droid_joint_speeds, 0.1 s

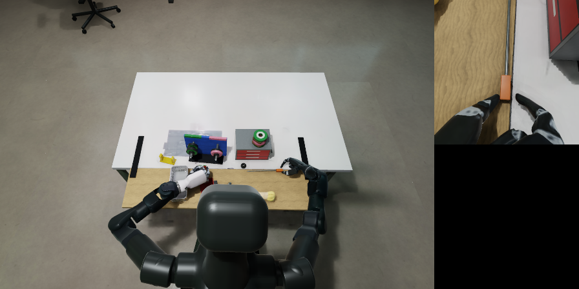R joints -45 -33 -1 50 -30 -16 44, 548 -293 11, -5 57 -82, 100 9 1, 22, tips 8 94 173, 9 136 187, -5 90 119, -23 94 124, -42 95 121. L joints -38 45 -49 -3 120 -3 19, 500 132 95, 96 -4 -26, -5 -100 0, 39, tips -14 106 165, -14 168 173, 1 110 113, 22 112 112, 38 116 113. Camera -89 12 1257, 53 4 -85, 4 -100 -1

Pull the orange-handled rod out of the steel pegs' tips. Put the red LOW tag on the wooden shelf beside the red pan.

[0.02, -0.02, -0.03, -0.14, 0.04, 0.09, 0.10, 0.69, 0.000, 0.000, 0.000, 0.000, 0.000, 0.000, 0.000, 0.000, 0.000, 0.000, 0.000, 0.000, 0.000, 0.000, 0.000, -0.01, -0.05, 0.04, -0.05, -0.22, -0.04, -0.02, 1.00, 0.000, 0.000, 0.000, 0.000, 0.000, 0.000, 0.000, 0.000, 0.000, 0.000, 0.000, 0.000, 0.000, 0.000, 0.000]
